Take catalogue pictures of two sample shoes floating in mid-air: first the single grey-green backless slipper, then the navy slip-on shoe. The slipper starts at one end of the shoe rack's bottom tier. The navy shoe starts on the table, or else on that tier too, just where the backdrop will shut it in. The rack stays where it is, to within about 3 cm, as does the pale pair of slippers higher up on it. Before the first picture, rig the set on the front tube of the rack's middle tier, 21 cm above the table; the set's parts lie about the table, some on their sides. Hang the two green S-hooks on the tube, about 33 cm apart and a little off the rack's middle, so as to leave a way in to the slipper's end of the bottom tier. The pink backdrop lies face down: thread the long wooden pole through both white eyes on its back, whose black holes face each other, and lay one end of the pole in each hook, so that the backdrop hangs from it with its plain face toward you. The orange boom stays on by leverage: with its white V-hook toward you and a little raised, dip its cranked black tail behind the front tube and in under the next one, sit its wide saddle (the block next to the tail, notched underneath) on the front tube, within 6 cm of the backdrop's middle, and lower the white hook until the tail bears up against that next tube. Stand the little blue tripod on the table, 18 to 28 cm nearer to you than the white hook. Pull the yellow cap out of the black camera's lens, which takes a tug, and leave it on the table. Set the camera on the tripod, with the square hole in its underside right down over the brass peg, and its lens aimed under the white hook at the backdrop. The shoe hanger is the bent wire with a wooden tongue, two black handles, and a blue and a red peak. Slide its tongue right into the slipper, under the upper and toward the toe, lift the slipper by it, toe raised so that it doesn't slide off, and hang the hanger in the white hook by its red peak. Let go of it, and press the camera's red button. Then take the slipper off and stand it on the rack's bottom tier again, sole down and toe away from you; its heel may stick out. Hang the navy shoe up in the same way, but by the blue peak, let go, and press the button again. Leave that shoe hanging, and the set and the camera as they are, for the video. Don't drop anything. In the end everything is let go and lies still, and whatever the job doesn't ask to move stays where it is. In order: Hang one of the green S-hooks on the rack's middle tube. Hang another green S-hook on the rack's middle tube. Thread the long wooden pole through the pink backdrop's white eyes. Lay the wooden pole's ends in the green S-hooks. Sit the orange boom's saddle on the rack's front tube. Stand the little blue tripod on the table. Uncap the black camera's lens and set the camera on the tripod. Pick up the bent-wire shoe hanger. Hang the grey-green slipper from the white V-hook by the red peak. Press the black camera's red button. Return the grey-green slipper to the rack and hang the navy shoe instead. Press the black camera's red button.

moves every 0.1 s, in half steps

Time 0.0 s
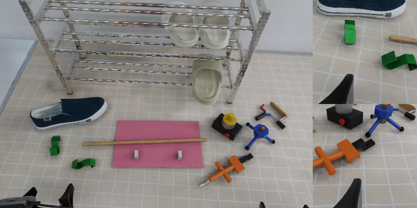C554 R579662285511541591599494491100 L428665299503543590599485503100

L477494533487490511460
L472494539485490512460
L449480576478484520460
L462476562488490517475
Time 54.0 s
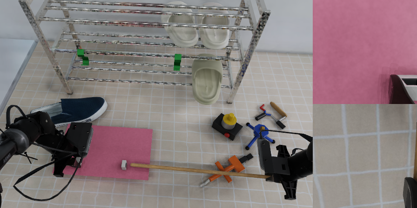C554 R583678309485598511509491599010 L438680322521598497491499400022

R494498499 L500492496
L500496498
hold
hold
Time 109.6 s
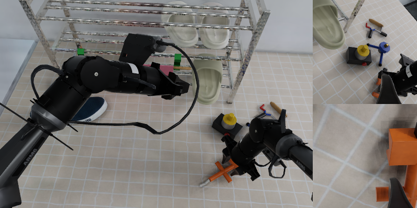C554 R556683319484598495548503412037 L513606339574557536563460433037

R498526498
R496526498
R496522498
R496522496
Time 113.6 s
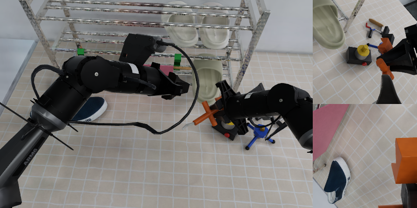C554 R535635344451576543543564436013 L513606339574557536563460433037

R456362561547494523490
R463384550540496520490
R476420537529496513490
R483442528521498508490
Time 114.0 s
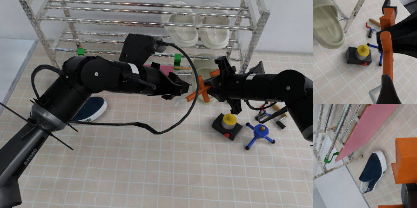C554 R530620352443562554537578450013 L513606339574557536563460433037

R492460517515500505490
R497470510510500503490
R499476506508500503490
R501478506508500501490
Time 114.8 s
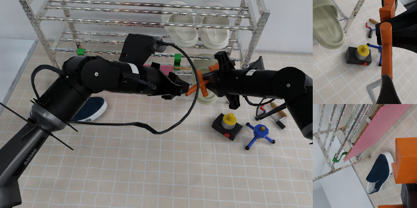C554 R529617353442559557536581453013 L513606339574557536563460433037

R500488500
R500494498
R500496498
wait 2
L509508505502502498500
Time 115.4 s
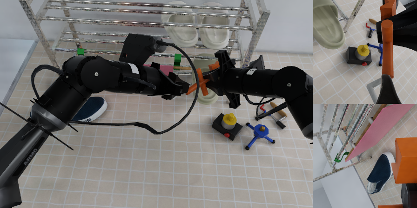C554 R529616354442558557536581454013 L513606339574557535563460433037

L515516509
L528530517504504498500
L534536523506504497500
L530528519506504497500
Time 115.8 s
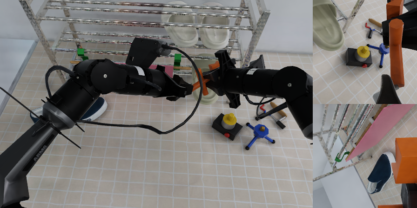C554 R529616353442558558536581454013 L516611342575556535562459433037

L530522515506504497500
L528516513506504497500
L525512509
L523510508
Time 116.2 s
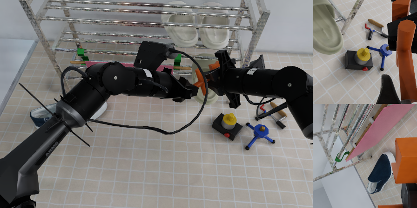C554 R529616353442558558536581454013 L520615344576556534561459432037

L521506506
L521504506
L519500506
L519500504
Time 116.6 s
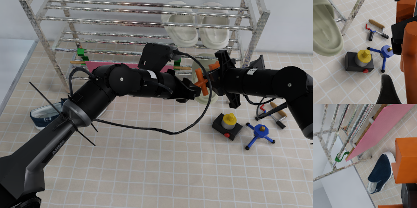C554 R529616353442558557536581454013 L522617345576556534561459432037

L521500504
L518500502
L516498500
L512496497
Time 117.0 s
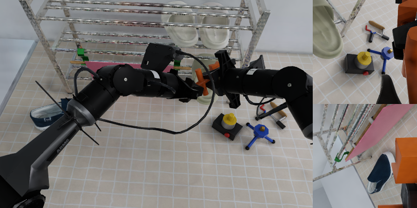C554 R529616353442558557536581454013 L524618346576555534561459432037

L510496497
L508496495
L508496495
L506496495
L504496498
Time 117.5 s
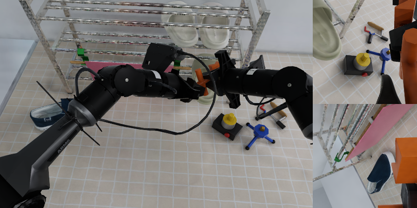C554 R529616353442558557536581454013 L525617346576555535560459431037

hold
hold
hold
L498502500500500500463
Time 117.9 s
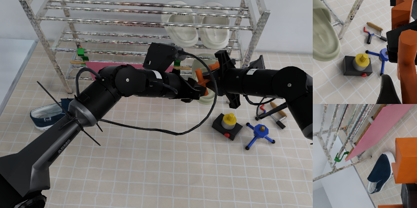C554 R529616353442558557536581454013 L525617346576554535560460431030

L498502500500500500463
L500502498498500500478
L502502496498500500486
L502502496498500500486
L502502496498500500486
L502502496
L502502496
L502502496
L502502496
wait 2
R500498502500500500540
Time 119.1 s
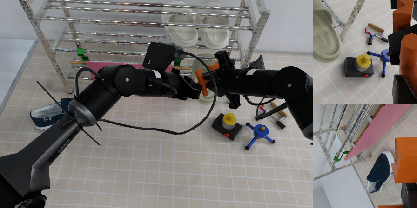C554 R529616353442558557536581454017 L525617346576554535560460431015

R500498502500500500540
R500500500500500500540
R500506496500498498527 L493496511
R500508496498496498512 L491492515
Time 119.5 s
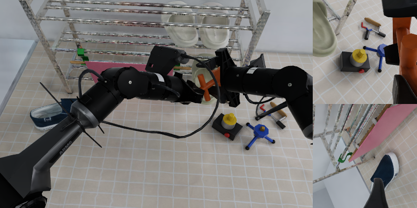C554 R529615354442557559535582455066 L526618344576556532559459431015

R500510496 L491492515
R500510496 L493492513
R500510496 L495492511
R500510496 L497492506
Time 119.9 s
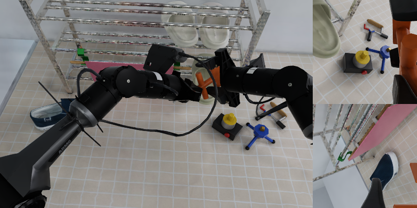C554 R528615354442557558536582455068 L525618345576556534560460431015

R502508498 L500494504
R502508498 L502494500
R507500491 L493496507496496496490
R514490484 L485496512489490495490
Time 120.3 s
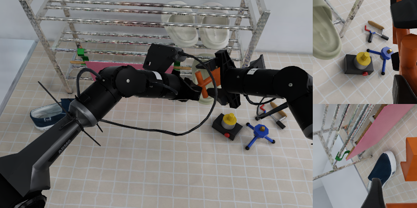C554 R529616353442558557536581454068 L524618346576555535561460431015

R533478470500500496500 L465496528475476489490
R548466457501500494500 L446496542462464482490
R570500459500494478500 L425494552451450473490
R587542465500490460500 L413492555444444468490
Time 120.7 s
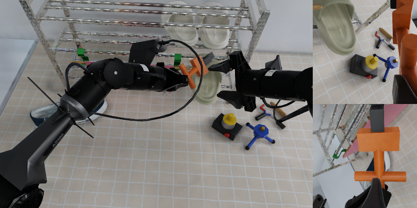C554 R537613347444561556541579455068 L515618354573555541569443455015

R600588478498484444500 L407492554440440464490
R607612485497482434500 L402492548438438462490
R610620491497482432500 L400494542440440460490
R612620493497482430500 L399492539441440458490
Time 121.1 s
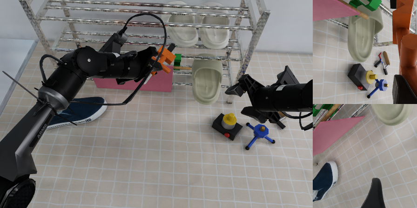C554 R552628344459576550565563458068 L500618364568556548565424497015

R614620496497482430500 L403490532445442457490
R615620500499482430500 L404492528447442457490
R613618502499482432500 L419494518454452463490
R607612505499482434500 L435494511462460466490
